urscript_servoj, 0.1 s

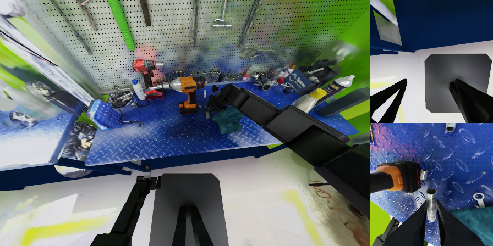R joints -41 28 54 -82 -79 -29 66, 584 -108 37, 7 46 -88, 12 -88 -46, 18. L joints -25 -6 0 73 6 -2 -30, 242 245 -257, 30 -1 -95, -1 -100 0, 99. Torso joints 14. Base. Camera 217 23 520, 50 0 -86, 0 -100 -1
servoj([-0.7101, 0.4903, 0.9506, -1.4373, -1.3785, -0.5055, 1.1508]) # right
rq_move(209) # right
servoj([-0.4438, -0.1122, -0.0085, 1.2693, 0.1067, -0.0347, -0.5226]) # left
rq_move(3) # left
set_torso([0.014])
set_base([0.000, 0.000, 0.0000])

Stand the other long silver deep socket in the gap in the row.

servoj([-0.7100, 0.5169, 0.9506, -1.4808, -1.3203, -0.5060, 1.0643]) # right
rq_move(228) # right
set_base([0.000, 0.000, -0.0002])
